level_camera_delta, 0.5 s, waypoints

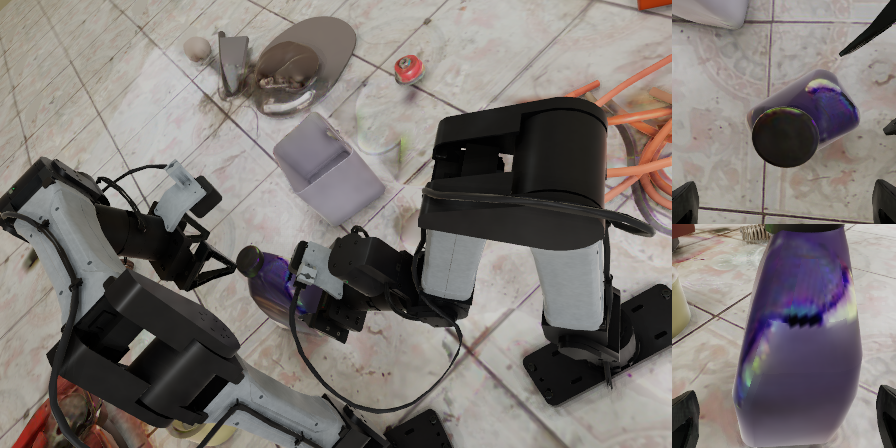R -361 595 360, -90 28 34, 34 -4 94, 89. L -454 465 390, 21 94 27, 63 8 -77, 84. Camera 708, -39 72 57, 88 48 0

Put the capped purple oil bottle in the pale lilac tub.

R485437519492508489490 L444460531543478475499
